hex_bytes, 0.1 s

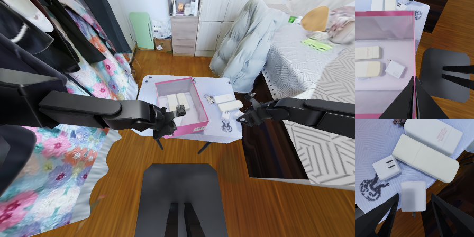R 342 449 267, -29 90 33, 75 0 66, 68. L -13 377 166, 55 82 12, 19 1 -98, 2. Base. Camera 472, 0 87 49, 100 0 0

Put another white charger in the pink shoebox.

80C7FB80C800800800513800800800800800800FFF800800800
